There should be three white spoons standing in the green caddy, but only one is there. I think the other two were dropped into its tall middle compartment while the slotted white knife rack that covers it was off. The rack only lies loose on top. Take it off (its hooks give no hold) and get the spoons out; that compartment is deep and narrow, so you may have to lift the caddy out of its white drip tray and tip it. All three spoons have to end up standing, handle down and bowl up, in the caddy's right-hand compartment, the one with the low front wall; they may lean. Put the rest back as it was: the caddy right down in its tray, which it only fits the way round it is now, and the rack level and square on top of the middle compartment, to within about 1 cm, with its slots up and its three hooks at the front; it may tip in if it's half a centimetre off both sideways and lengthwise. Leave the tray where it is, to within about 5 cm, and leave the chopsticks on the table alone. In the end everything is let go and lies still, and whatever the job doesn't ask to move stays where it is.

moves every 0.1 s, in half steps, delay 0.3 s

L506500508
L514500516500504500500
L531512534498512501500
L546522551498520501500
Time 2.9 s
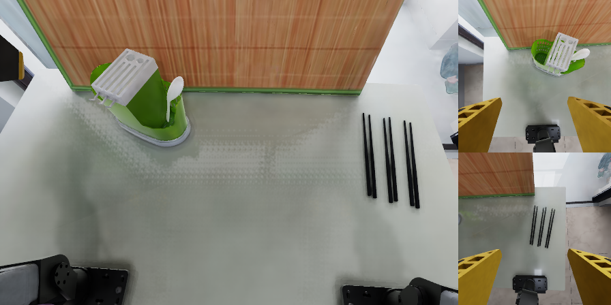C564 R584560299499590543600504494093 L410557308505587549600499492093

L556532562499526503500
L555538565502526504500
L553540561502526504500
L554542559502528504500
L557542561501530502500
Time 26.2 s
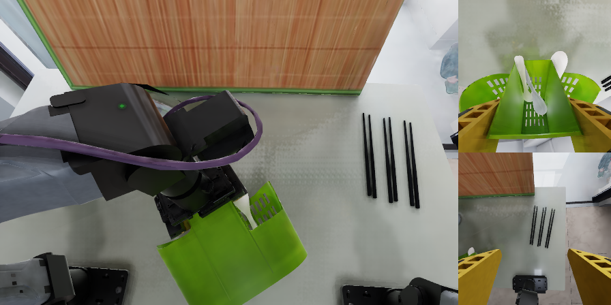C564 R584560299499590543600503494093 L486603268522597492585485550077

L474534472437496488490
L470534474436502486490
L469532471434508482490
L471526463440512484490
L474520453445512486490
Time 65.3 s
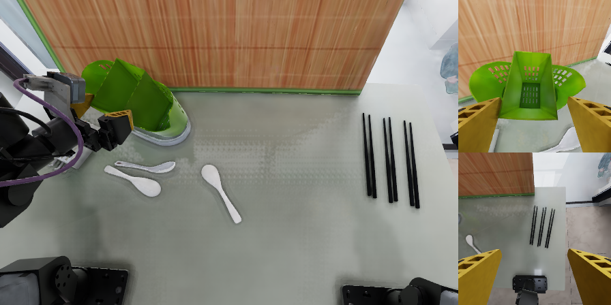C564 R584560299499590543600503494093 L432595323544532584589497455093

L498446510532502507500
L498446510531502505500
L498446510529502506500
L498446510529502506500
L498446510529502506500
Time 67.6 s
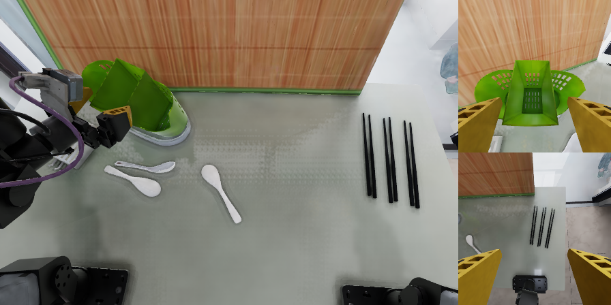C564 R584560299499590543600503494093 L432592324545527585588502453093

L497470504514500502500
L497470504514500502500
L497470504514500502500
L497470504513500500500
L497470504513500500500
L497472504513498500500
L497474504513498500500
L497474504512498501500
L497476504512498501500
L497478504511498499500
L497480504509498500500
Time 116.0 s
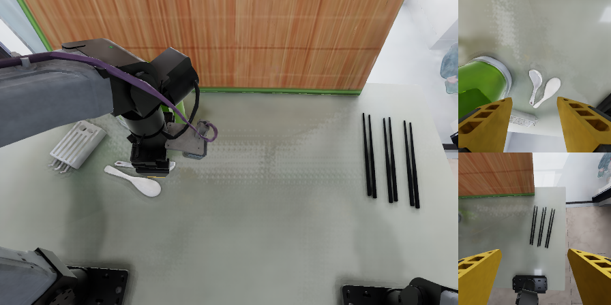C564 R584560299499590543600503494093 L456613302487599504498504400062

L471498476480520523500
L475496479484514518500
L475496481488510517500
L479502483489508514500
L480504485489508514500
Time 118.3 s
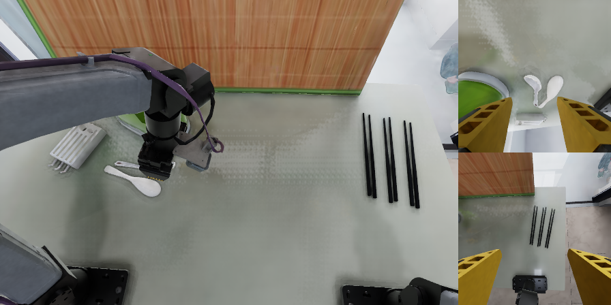C564 R584560299499590543600503494093 L456620302476597497482492402062

L477494475488504512500
L477494475488504512500
L477494475488504512500
L477494475488504512500
L477494475488502512500
L480494476490502511500
L484496481491502509500
L488498484493502508500
L489498485492502506500
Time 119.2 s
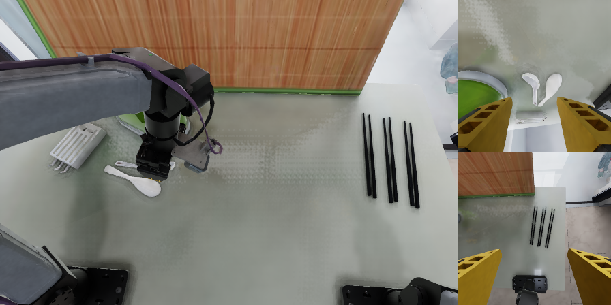C564 R584560299499590543600503494093 L454619301474596496481490402062

L491498485494500505500
L491498485494500505500
L492506488495498504500
L492514493498496501500
L496528500503490496500
L501540511507486492500
L507544521513484490500
L510544526515484489500
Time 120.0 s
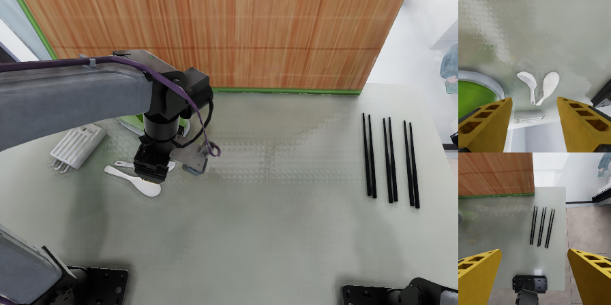C564 R584560299499590543600503494093 L453620300472596494481488403062

L511534524513484490500
L509528520509486491500
L508524516507488492500
L504524514504490494500
L503520507502490495500
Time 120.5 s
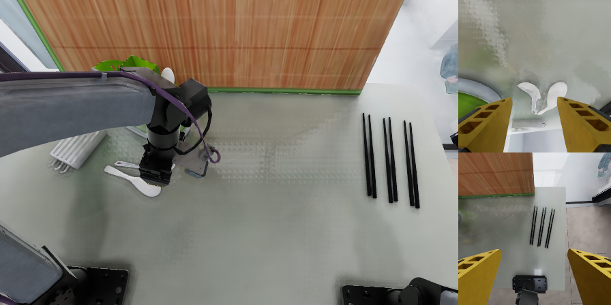C564 R584560299499590543600503494093 L453627301475597497484493402062

L503518507502490495500
L502518504500492496500
L501518502501492497500
L499516503499492498500
L498514501499492498500
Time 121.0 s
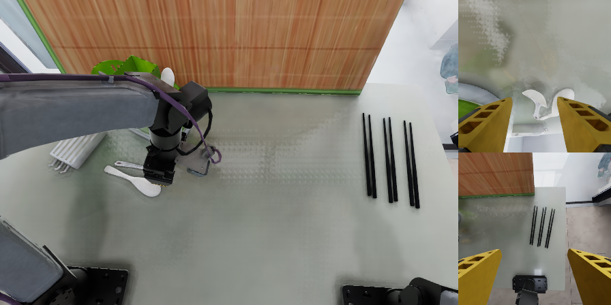C564 R584560299499590543600503494093 L454631303476597498485495401062

L501512502499492498500
L501508502500492496500
L501506502500492496500
L501504502500492496500
L501504502501492497500
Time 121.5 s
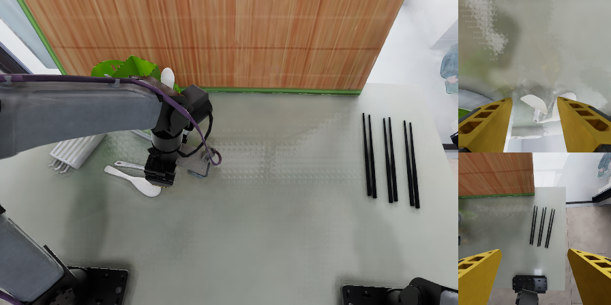C564 R584560299499590543600503494093 L453633302475597497485493401062

L501504502501492497500
L501504502501492497500
L501504502500492496500
L501504502500492496500
L501504502501492497500
L500502500501494497500
hold
L499506498499494498500
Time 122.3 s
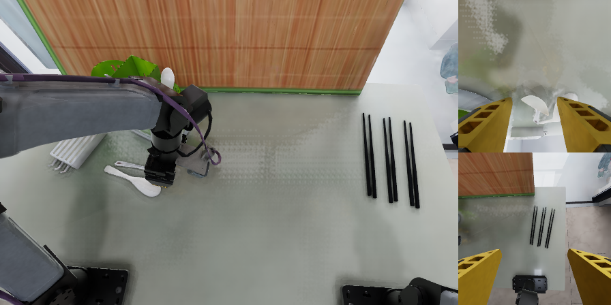C564 R584560299499590543600503494093 L453633303476597498486494401062

L500508500497494499500
L500508500
L500506500
L503502501501496497477
L503500501501494497477
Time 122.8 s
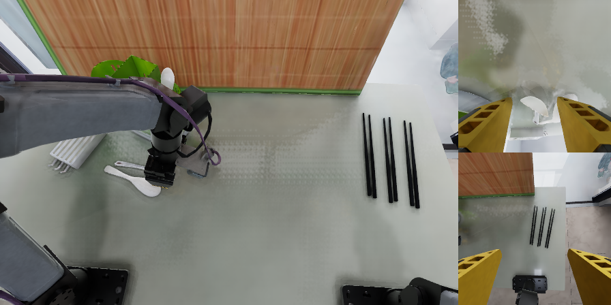C564 R584560299499590543600503494093 L453634302475597497486493401062

L503500501501494497487
hold
hold
hold
L503500501501496497477
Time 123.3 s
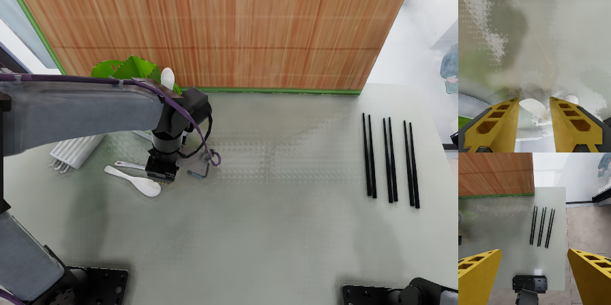C564 R584560299499590543600503494093 L453634302475597496486493401040

L501500502501498497477
L501500502499498498483
L501500502499498498483
L503500501499498498483
hold
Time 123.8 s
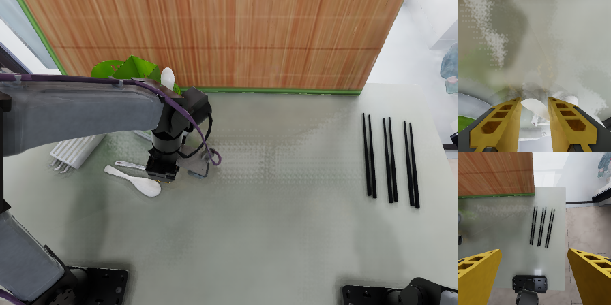C564 R584560299499590543600503494093 L453634302475597496488493401034

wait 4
L502488499
L502478495
L502460490
L501440484
L501430484
L505422487
L504428489505502496490
L501438488
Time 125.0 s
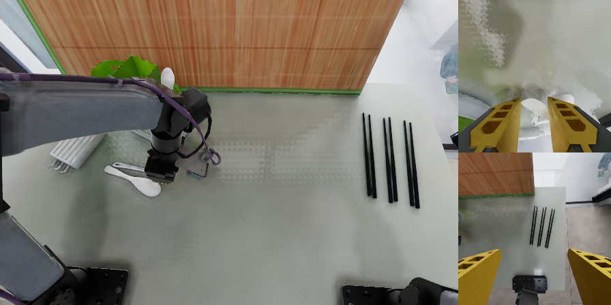C564 R584560299499590543600503494093 L452633301474596494489491401034

L501450488
L505456491
L506462495
L507464497505502497490
L508464498505504497490
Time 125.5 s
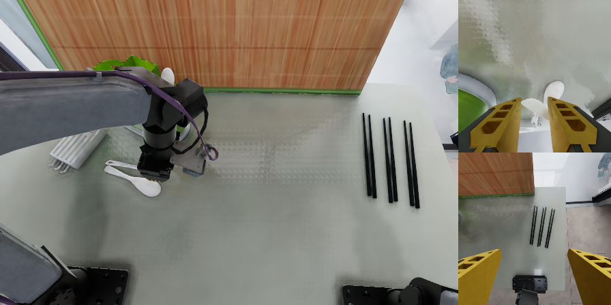C564 R584560299499590543600503494093 L451627300475597494490491401034

L508464498505504497490
L508464498505504497490
L508464498505504496490
L508466498505504496490
L508466498505504496490
L508466498505504497490
L508464498505504497490
L508466498505504497490
L509466500505504497490
L509466500505504497490
L509466500505504497490
L508466498505504497490
L508466498505504497490
L506470499505504497490
L504476498
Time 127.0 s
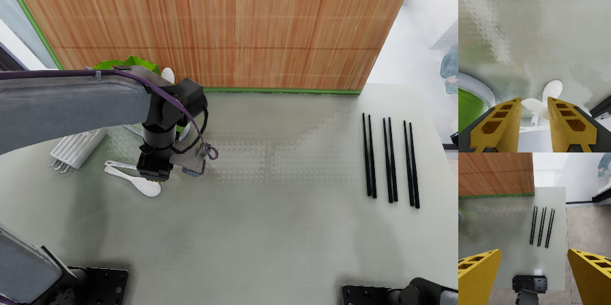C564 R584560299499590543600503494093 L451626299475597494491491401034

L504478498
L504478498
L504478498
L504478498
L504478498
L504480500
L501488502
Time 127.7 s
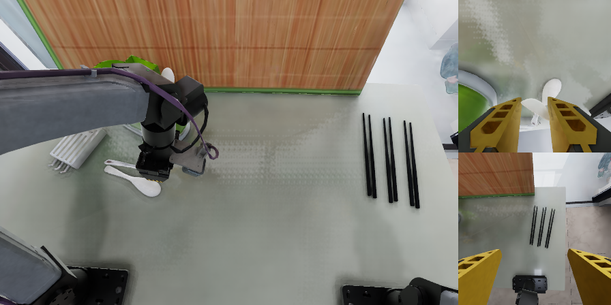C564 R584560299499590543600503494093 L452625299475597494490492401034

L499496503
hold
hold
L498490501502498499490
L500480500505496496490
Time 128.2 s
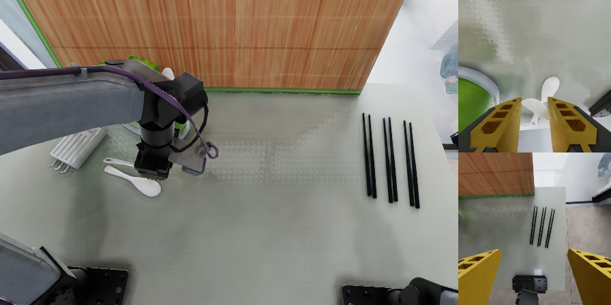C564 R584560299499590543600503494093 L453622299476597496489493401033

L501462502511488490490
L504448503517482483490
L505438506522474476490
L507436510524468471490
L508432516524464471490
L506432522523462469490
L507428530525462468490
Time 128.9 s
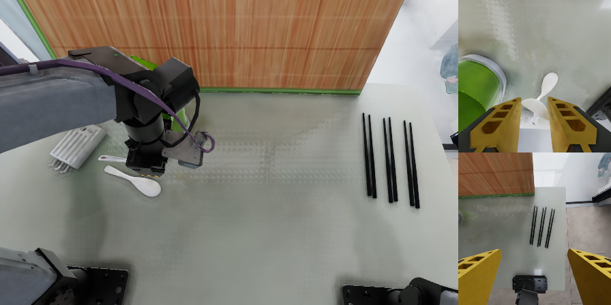C564 R584560299499590543600503494093 L453612299485599505496504400033

L510422535527462468490
L512418541528462465490
L514416544530462464490
L513418547530462464490
L512416550531462463490
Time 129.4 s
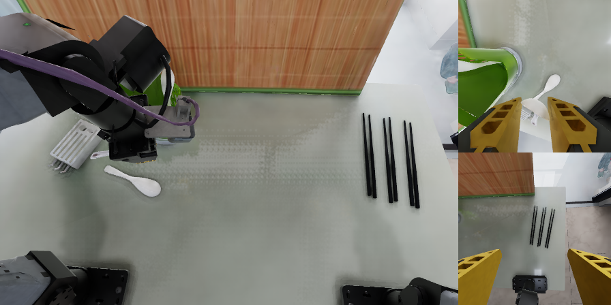C564 R584560299499590543600503494093 L454597302500598520518520404033

L513414556533462462490
L512414558533462462490
L514414564537462461490
L517412569539462460490
L517414574542460458490
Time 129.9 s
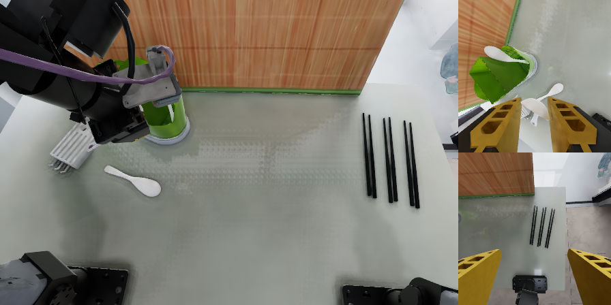C564 R584560299499590543600503494093 L454582307510593536542529414033

L514410577545460459490
L510412579547458458490
L507410581549456459490
L505412582553456458490
L504416580554456459490
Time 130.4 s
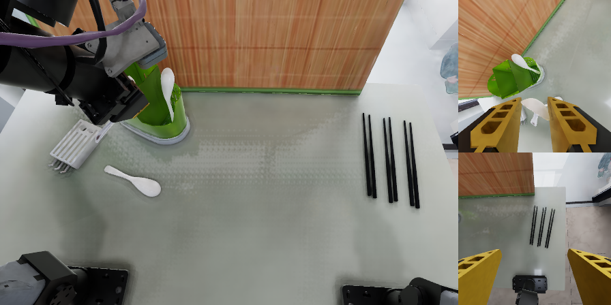C564 R584560299499590543600503494093 L455571312518584551564530429033

L502426576552456460490
L503440572550456461490
L504450569548456460490
L506450565549456459490
L506450561549458459490
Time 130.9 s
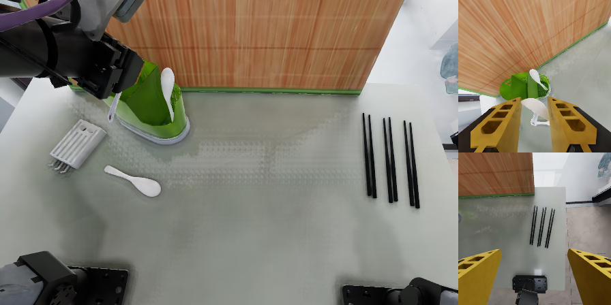C564 R584560299499590543600503494093 L454560319518568571583528452033

L507450557550460461490
L506458550543468469490
L505464544535476475490
L505470540529484482490
L505478535524488485490
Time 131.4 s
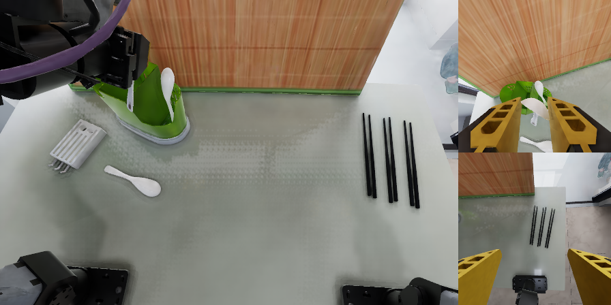C564 R584560299499590543600503494093 L455559325512553584594520474033

L505488531521490488490
L505492529519492489490
L504490527518492492490
L503486525518492492490
L503482525518492492490
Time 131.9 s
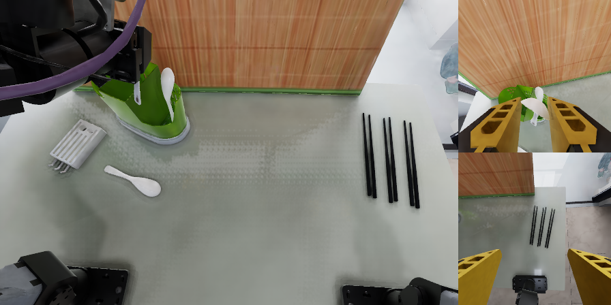C564 R584560299499590543600503494093 L456559327510548587597517480033

L505482524518492492490
L505484524518494492490
L505482524517494490490
L504484522515494491490
L504480522517494490490
